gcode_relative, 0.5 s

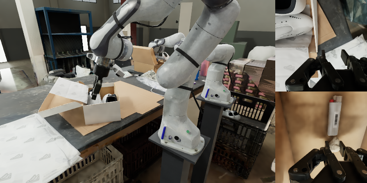R 765 -588 33, 13 15 -98, 12 98 17, 28. L 353 501 198, 20 28 -94, -80 59 0, 42. Camera -290 937 540, 58 -71 -39, -77 -64 1

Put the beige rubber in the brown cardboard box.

T1 G91 G1 X0.0 Y0.0 Z0.0 A0.0 B0.0 C0.0 S0.3
T2 G91 G1 X0.0 Y0.0 Z0.0 A0.0 B0.0 C0.0 S41.6
